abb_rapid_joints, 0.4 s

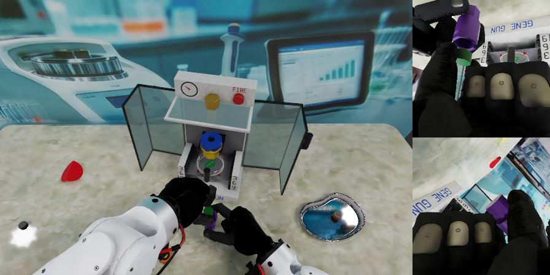R joints -89 -50 40 -92 -23 -18 -29, 366 -22 113, 10 98 -16, -99 10 2, 23, tips -34 -109 211, -35 -154 209, -15 -109 143, -2 -110 132, 8 -111 124. L joints 87 -60 -48 -128 68 25 -42, 363 -23 184, 6 -61 -79, 100 8 1, 17, tips -21 114 208, -23 152 206, -10 112 139, 3 112 130, 13 114 120. Camera 74 -14 715, 70 0 -72, -1 -100 0
T_ROB_R: MoveAbsJ [-89.2,-50.4,39.5,-91.9,-22.7,-18.3,-28.7], vmax, fine, tool0;
T_ROB_R: g_MoveTo 23.5;
T_ROB_R: Set_thumb [-34.2,-108.7,211.3];
T_ROB_R: Set_index [-35.2,-153.9,209.5];
T_ROB_R: Set_middle [-15.4,-109.2,142.9];
T_ROB_R: Set_ring [-2.3,-109.7,132.0];
T_ROB_R: Set_little [8.5,-111.4,123.7];
T_ROB_L: MoveAbsJ [87.2,-60.2,-48.2,-127.7,68.3,24.5,-41.8], vmax, fine, tool0;
T_ROB_L: g_MoveTo 16.9;
T_ROB_L: Set_thumb [-21.1,113.6,207.9];
T_ROB_L: Set_index [-23.0,152.0,206.1];
T_ROB_L: Set_middle [-9.7,111.6,139.3];
T_ROB_L: Set_ring [2.6,112.3,130.2];
T_ROB_L: Set_little [12.9,113.6,119.6];

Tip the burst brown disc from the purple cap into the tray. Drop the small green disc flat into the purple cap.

T_ROB_R: MoveAbsJ [-89.2,-50.4,39.5,-91.8,-22.6,-18.3,-28.7], vmax, fine, tool0;
T_ROB_R: g_MoveTo 6.9;
T_ROB_R: Set_thumb [-34.8,-108.9,211.3];
T_ROB_R: Set_index [-35.6,-154.4,209.7];
T_ROB_L: MoveAbsJ [87.8,-60.3,-48.4,-125.9,67.0,23.3,-39.6], vmax, fine, tool0;
T_ROB_L: g_MoveTo 0.0;
T_ROB_L: Set_thumb [-21.3,114.1,207.8];
T_ROB_L: Set_index [-23.1,152.2,206.2];
